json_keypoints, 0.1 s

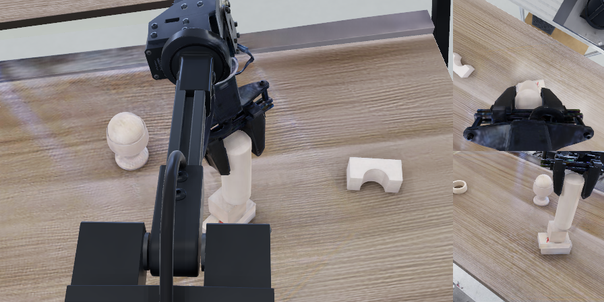R 248 -73 170, -26 -14 -95, -47 88 0, 30. Camera -109 -6 722, 54 -9 -84, -17 -99 0
{"arm": {"points": [279.9, -55.7, 284.6, 260.2, -95.0, 170.2, 236.4, -50.9, 170.1]}}

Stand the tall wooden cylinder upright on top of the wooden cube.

{"arm": {"points": [280.6, -51.8, 285.0, 259.3, -85.4, 170.1, 240.4, -50.9, 170.2]}}
